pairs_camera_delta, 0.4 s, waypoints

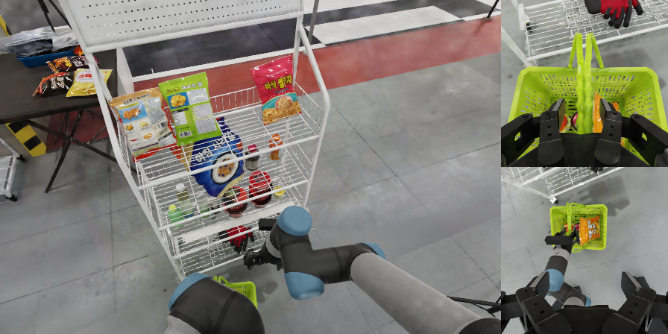R 42 307 861, -22 64 74, 97 9 21, 85. L -141 601 1219, -8 11 99, 99 -6 9, 43. Camera 1634, 0 -66 -76

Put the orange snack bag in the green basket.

R: position x=+0 y=+0 z=+0 grip=-1 | L: position x=+1 y=-1 z=-17 rotation rx=-0.5 ry=-0.1 rz=+0.3 grip=+28
